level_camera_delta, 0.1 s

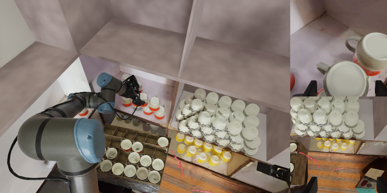R 408 593 173, 12 88 46, 96 2 -30, 88. L -20 880 684, 61 76 22, 34 0 -94, 87. Camera 1002, 0 78 62, 100 0 0

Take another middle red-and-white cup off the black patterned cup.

L506507502500501499501
